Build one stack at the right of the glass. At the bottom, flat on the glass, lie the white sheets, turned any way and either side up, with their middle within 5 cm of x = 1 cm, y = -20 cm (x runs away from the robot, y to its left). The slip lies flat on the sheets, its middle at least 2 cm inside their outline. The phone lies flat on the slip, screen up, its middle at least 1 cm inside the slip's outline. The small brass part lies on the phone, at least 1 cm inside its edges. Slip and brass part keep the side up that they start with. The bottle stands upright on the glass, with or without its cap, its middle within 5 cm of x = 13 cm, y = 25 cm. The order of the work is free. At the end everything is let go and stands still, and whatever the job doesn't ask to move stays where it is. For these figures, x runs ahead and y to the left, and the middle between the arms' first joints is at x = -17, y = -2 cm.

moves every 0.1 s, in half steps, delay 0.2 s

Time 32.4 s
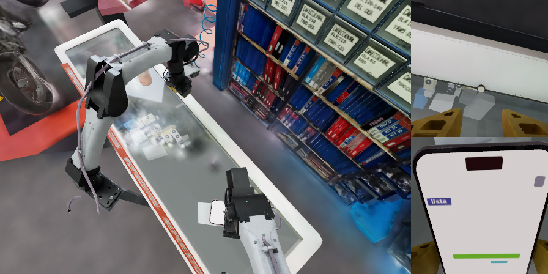C566 R524669254499600499489499401075 L474671371499600499578500438030

L500494500
L500492500
L500494500
L501492502
L501492502
L501492502
L501492502
L501492502
L501492502
L501492502
L501492502
L501494502
L501494502
L503494501
L503494501
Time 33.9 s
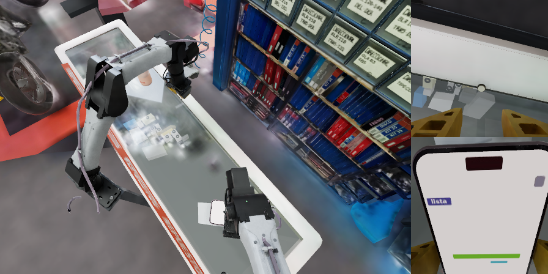C566 R524669254499600499489499401075 L474672371498600498579500438030

L503494501
L503494501
L503494501
L503494501
L501494502
L501494502
L503494501
R505512502500502500490 L502484506505500496500
R512526504500504500490 L503474508510500492500
R511536500 L499514504503500497500
R509544497496504499490 L491562493493500505500
R502540493493500498490 L485586486486500509500
R495534493495498498490 L482586485487500511500
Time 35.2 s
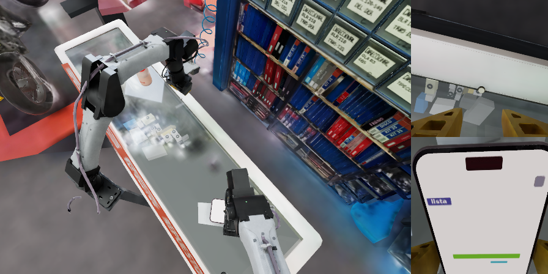C566 R524673255499600501488501401075 L476669374503600504579500438030

R496526495 L485578486489500510500
R499520496 L485576486487500511500
R501514496 L484570484487500511500
R501510496 L485566486486500509500
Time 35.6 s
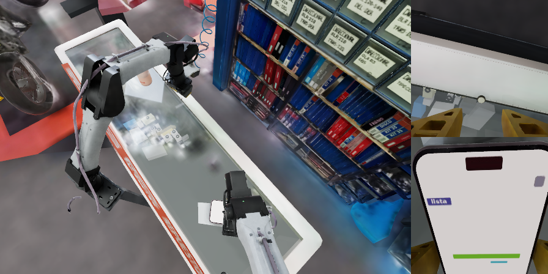C566 R523678255499600501489500401075 L475673373503600504579500438030

R501508497 L485562486488500508500
R501508497 L485560486488500508500
R501506497 L484560484487500511500
R503506497 L485556486487500511500
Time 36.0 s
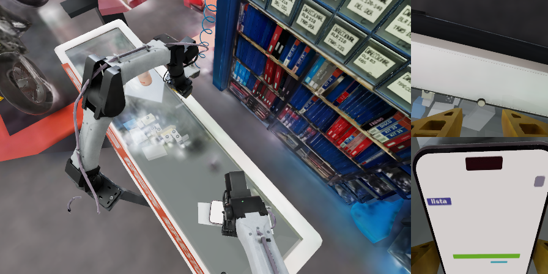C566 R523678255499600500489500401075 L475674373503600504579500438030

R504504499 L485550488488500508500
R502504499 L488530491493500505500
L494508496
L496506495
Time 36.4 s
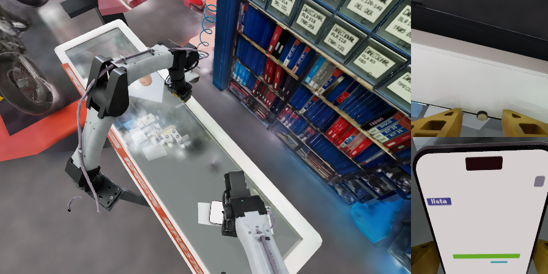C566 R523679254499600499489499401075 L474680372499600499579500439030

L496506495
L496506495
L496506495
R502500499500498500520 L496504495
R502500499500498500520 L496500495
R502500499500498500515 L496500495499500503495
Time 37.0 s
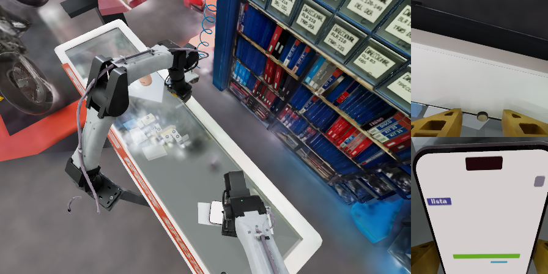C566 R523679254500600499488499401086 L474680372499600499579500439030

L497502497498500501495
L497502497498500501494
L497500497498500501494
L497500497498500501494
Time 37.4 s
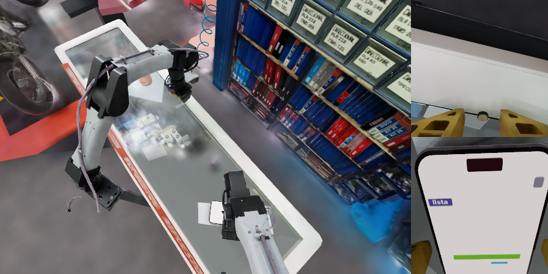C566 R524679254500600499488499401094 L474680372499600499579500439025

L497500497498500501494
L497502499498500501494
L497500499500500500494
L499500498500500500494
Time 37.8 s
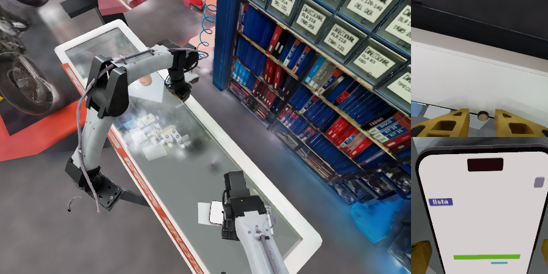C566 R524679254500600499489499401094 L474680372499600499579500439016

L499502496499502503495
L499500496499502503495
L502500499500502500495
L502500499500502500495
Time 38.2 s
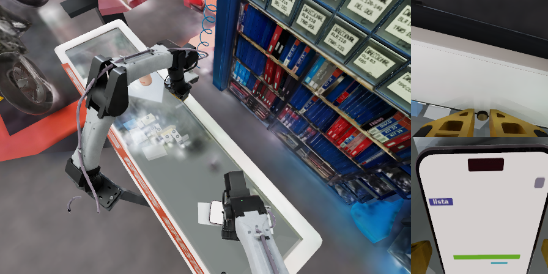C566 R524679254500600499489499401094 L473680372499600499579500439008

L504500499500502500495
L502500499500500500495
L503500501500500500507
R496466514507502502500 L509456507507500495500
R495432527516502503500 L514410514513500489500
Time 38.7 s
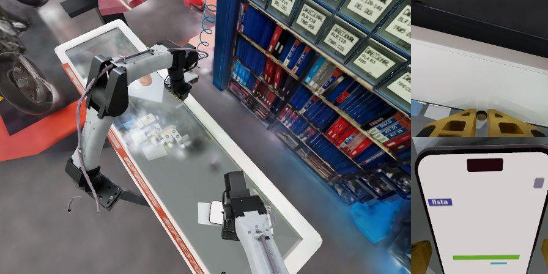C566 R524679254500600499489499401094 L473680372499600499579500439007

R495404529518500502500 L515386512515502488500
R496384535520498503500 L517364513518502485500
R510366516515490501500 L522362467515516488500
R525352500513480500500 L529368426513528489500
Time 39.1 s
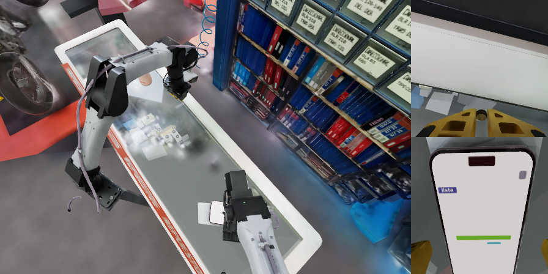C566 R524669254500600501490501401094 L472675370497600496579500439007

R565366479515474499500 L548390390513538489500
R598388465516470498500 L565416367511544490500
R619436435508464497500 L568440357509544490500
R623470421501458497500 L566452358509542490500
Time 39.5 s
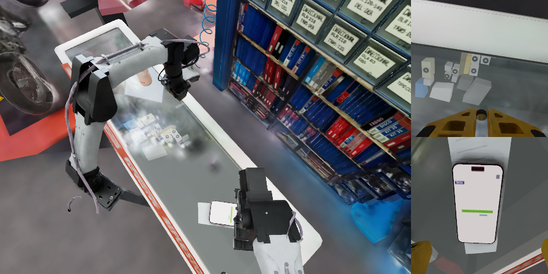C566 R533650248500600502495502400094 L476661354498600498568500427007

R628472425504452492500 L563454359509540488500
R633468426503448490500 L565452358508538487500
R629486438500446494500 L560450356507538489500
R624504448497446497500 L554450354503536490500
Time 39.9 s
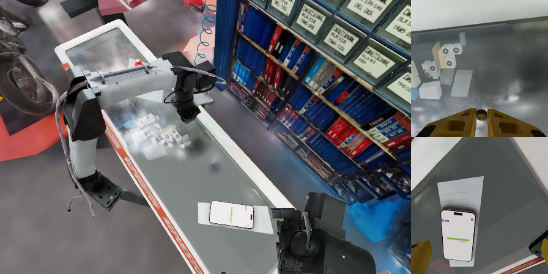C566 R556646235501600503504503400094 L486659330497600498547500412007

R575530467494454502500 L561462355504534492500
R534544482497464503500 L571472358502534493500
R503530490499476503500 L575466359503534490500
R495518491497486503500 L575468359502534489500
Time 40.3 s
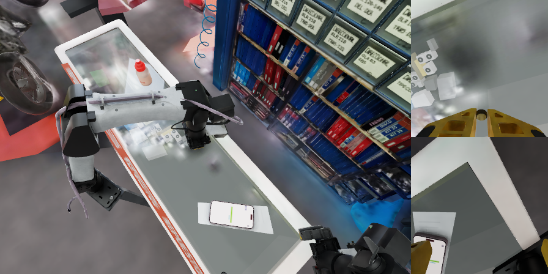C566 R571650227500600501523501403094 L495657305496600499525500403007

R501504497500494500500 L567472353501534491500
L564472352499534492500
L567476353499534492500
L569480353499534492500
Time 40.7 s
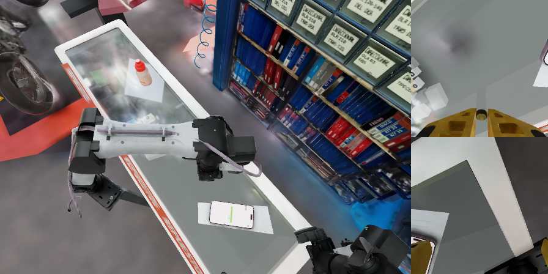C566 R570653226499600500528500404094 L505655280497600500502500400007

L567508379499528492500
L568534404499524490500
L547552447500514494500
L529556475499506498500
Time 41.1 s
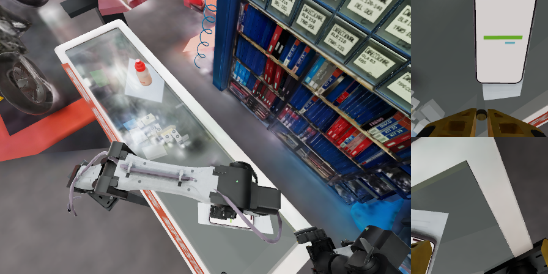C566 R570653226499600500528500404094 L516658258498600500483500402007

L519528489
L510508492
L508498493
L508494493
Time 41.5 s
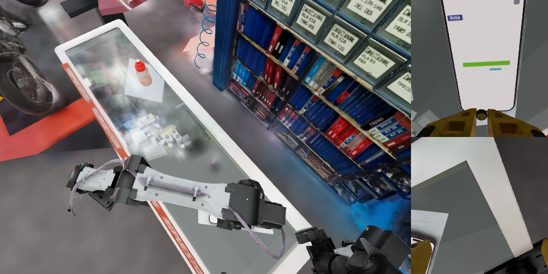C566 R570653226499600500528500404094 L518665256496600501481500402007

L508494493
L508494493
L507494495
L505494496
L504494499
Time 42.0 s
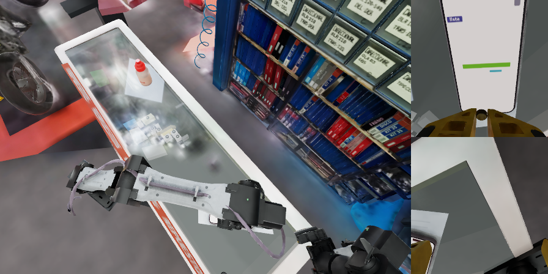C566 R570653226499600500528500404094 L518665256497600501481500402007

L504496499
L504496499
L502496499
L502496499
L501496497
L499496498
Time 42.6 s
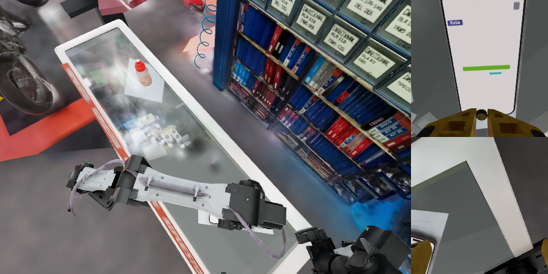C566 R570653226499600500528500404094 L519665256498600501480500402007

L500496500
L500496500
L500496500
L500496500
L500496500
L500496500
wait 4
L502506499
L506518498
L506532498
L502546499
L496550499502500506500
L496546499502500506500
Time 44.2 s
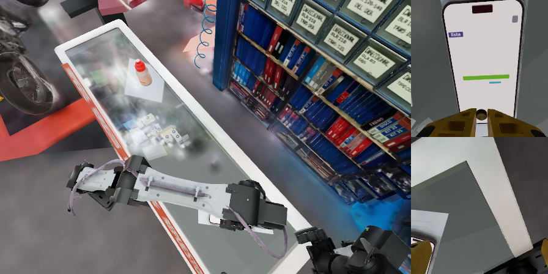C566 R570653226499600500528500404094 L521668256501600500480500402007

L494544500502500506500
L492544501503500508500
L489542500501500508500
L491540499501500508500
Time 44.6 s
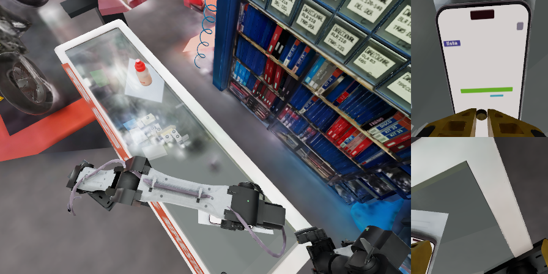C566 R570653226499600500528500404094 L522671256501600500480500402007

L489538500501500508500
L490534501503500508500
L487534500503500509500
L488532502503500509500
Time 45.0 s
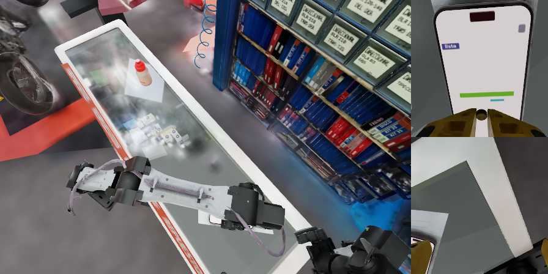C566 R570653226499600500528500404094 L522672256502600500480500402007

L487532500501500508500
L487532500501500508500
L489530500501500508500
L494520500
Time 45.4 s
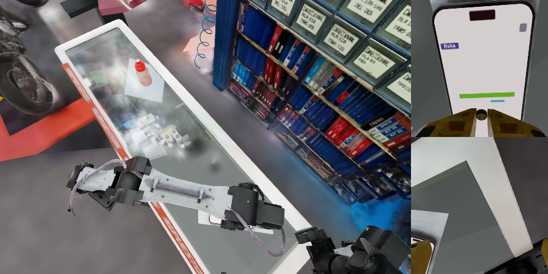C566 R570653226499600500528500404094 L522674256500600500480500402007

L497510499
hold
hold
hold
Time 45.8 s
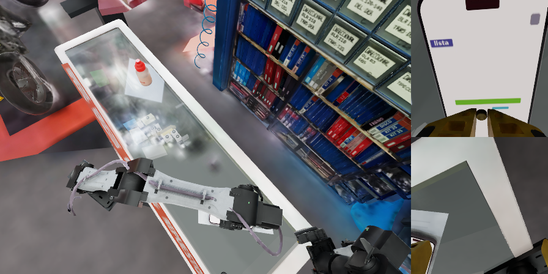C566 R570653226499600500528500404094 L521676256498600500480500402007

L500500500500500500518
L500500500500500500518
L500500500500500500510
hold
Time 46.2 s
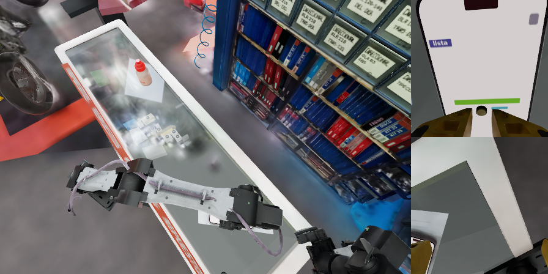C566 R570653226499600500528500404094 L521676256498600500480500402024

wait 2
L504454499499500492500
L508408499497500484500
L498384501497500484500
L496360501497500480500
L473346525503486471507
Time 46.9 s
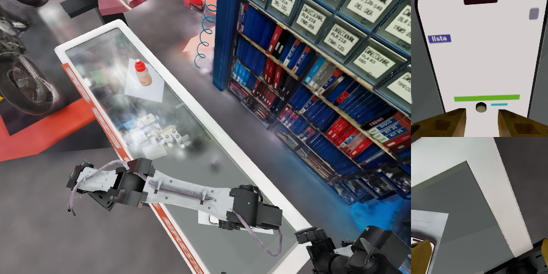C566 R570653226499600500528500404094 L519674256496600501480500402024

L448346546507472466507
L415368585513458464510
L403394615516450462507
L395430641519444464510
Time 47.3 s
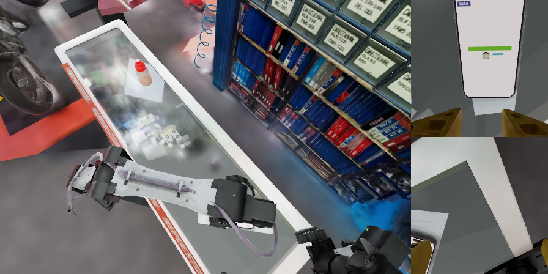C566 R570653226499600500528500404094 L511656259507600503488503401033

L395452658522440465507
L393464659522440467511
L390466658522442467508
L391464655523444464511
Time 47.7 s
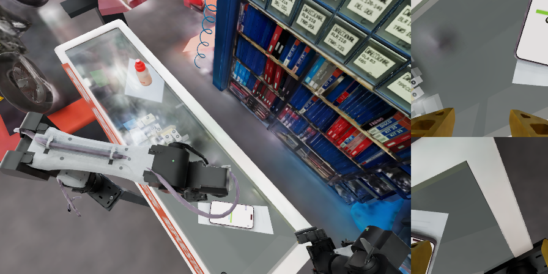C566 R570653226499600500528500404094 L493650281522596515516512402046

L391464653523446464507
L389466649524448466510
L387470648525448468507
L384472645526452472511
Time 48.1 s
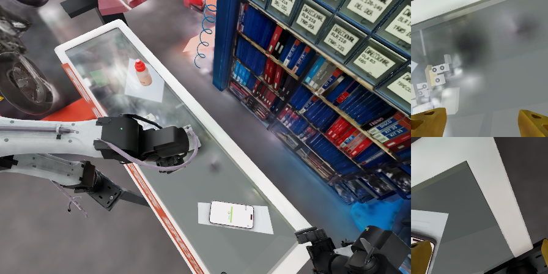C566 R570653226499600500528500404094 L476647305532589532547515413059

L382474641527454474508
L383474637526456476510
L385476632524460477507
L390494628516462479511
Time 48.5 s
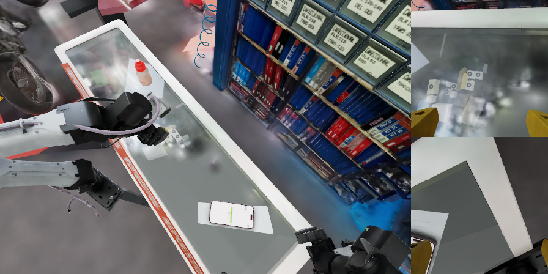C566 R570653226499600500528500404094 L457644330533577554574514434073

L393510623509466482508
L398514621508468480510
L405510622510468475507
L438500619515476476507
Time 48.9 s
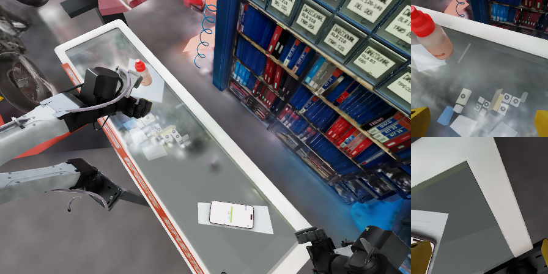C566 R570653226499600500528500404094 L437644355524567570591510459086

L468496619515482478500
L495504589509492484500
L505498568508496487500
L504496530506500492500
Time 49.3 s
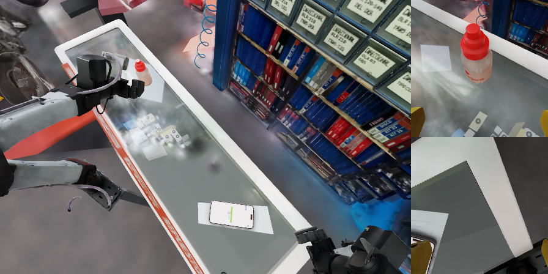C566 R570653226499600500528500404094 L429650374520561577596504472092

L496502508500498494500
L492494503
L492492503
L492492503
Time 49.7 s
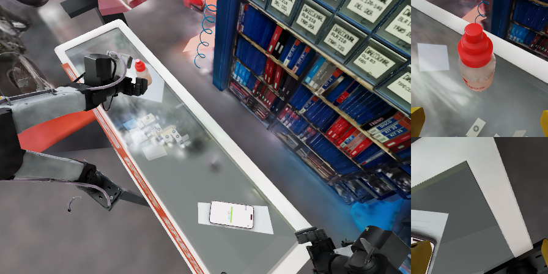C566 R570653226499600500528500404094 L430652377521561576596502472092

L492492503
L492492503
L492492503
L494492502
L498492501
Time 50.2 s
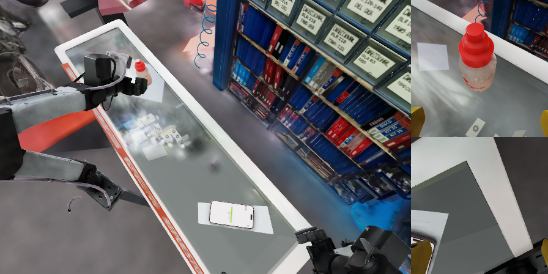C566 R570653226499600500528500404094 L430652377521561576596501473092

L500492500
L500492500
L500494500
L498494501
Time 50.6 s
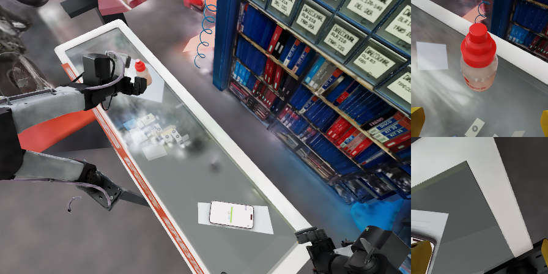C566 R570653226499600500528500404094 L429652377521561576596500473092

L498494501
L499494498
L500494500
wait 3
L505492521504500501500
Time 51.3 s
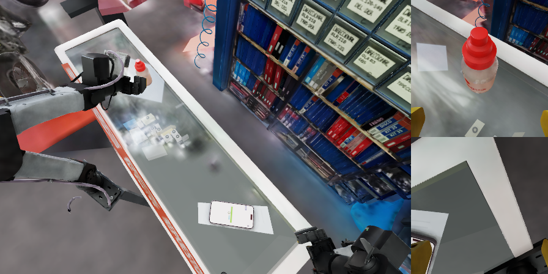C566 R570653226499600500528500404094 L429651377521560577596500473092

L510482541508500499500
L512500559508500499500
L514520569
L514538569
L513542567
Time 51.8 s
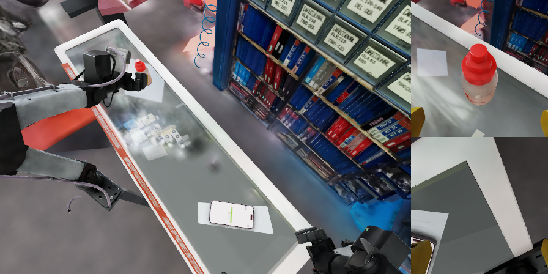C566 R570653226499600500528500404094 L431651384522557580596500474092

L515536567
L515532567
L514528557
L513524548
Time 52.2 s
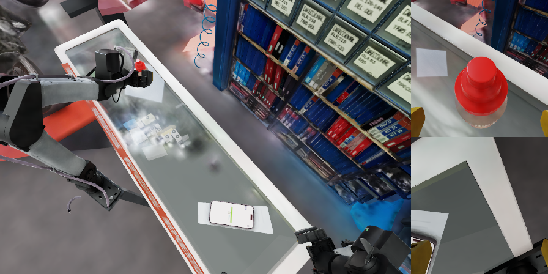C566 R570653226499600500528500404094 L433659393521557579597500474092

L510518541
L509514537
L503524516496500501500
L499538498492500503500
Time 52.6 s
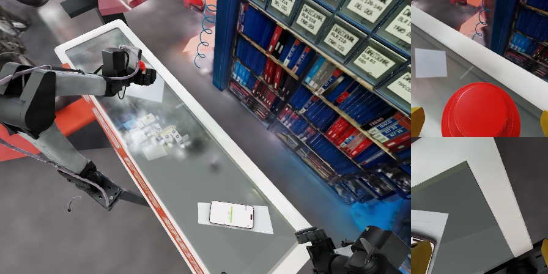C566 R570653226499600500528500404094 L434663398521558579597500474092

L499532496492500503500
L499530496492500503500
L499530496492500503500
L499530496492500503500
L499530496492500503500
L499530496492500503500
L499524496494500502500
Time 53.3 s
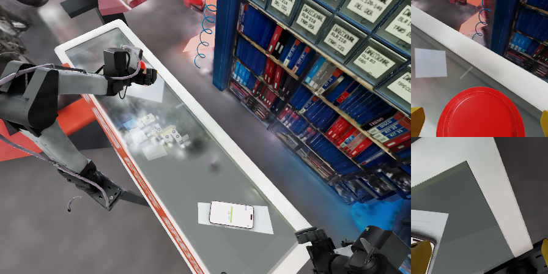C566 R570653226499600500528500404094 L434664398521558578597500474093

L499514498
L499506498
L499504498
hold
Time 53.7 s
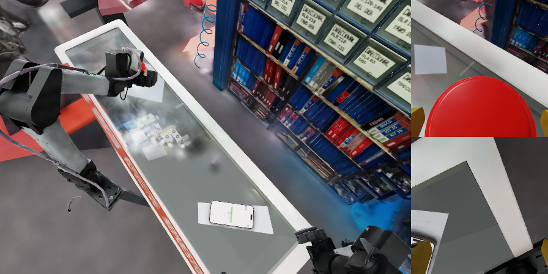C566 R570653226499600500528500404094 L434667397521560577597500474093

hold
L500502500500500500494
L500502500500500500494
L500502500501500502488
L500500500501500502488
L498498501501500502488
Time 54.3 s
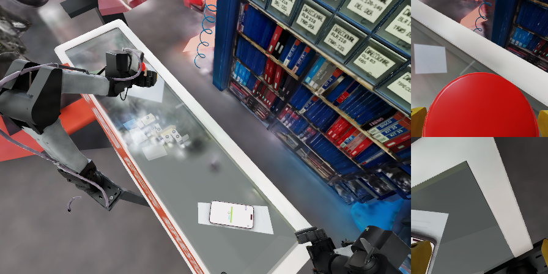C566 R570653226499600500528500404094 L434667397521561577597500474083

L500498500500500500488
L500498500500500500488
L500498500501500502488
L500498500501500502488
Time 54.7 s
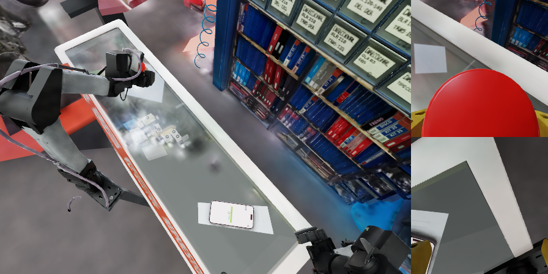C566 R570653226499600500528500404094 L434667397521561577597500474065

L500498500500500500488
L501498502500500500488
L501498502500500500488
L501498502500500500494
